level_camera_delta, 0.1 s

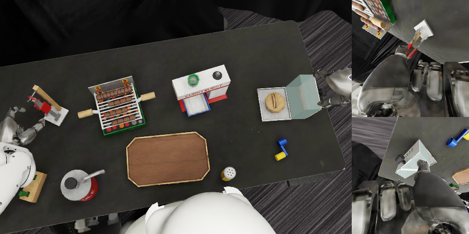R 466 927 381, 1 98 19, 9 19 -98, 78, tips -53 -57 202, -50 -148 202, -17 -80 100, 3 -81 93, 21 -87 83. L -451 945 292, 30 77 57, -88 0 47, 58, tips -41 70 201, -41 141 201, -12 80 100, 8 81 93, 26 87 83. Camera 1070, 0 95 30, 100 0 0

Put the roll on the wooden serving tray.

R467491499495498483513t498505499i497494499 L500500500500500500499t500500500i500500500
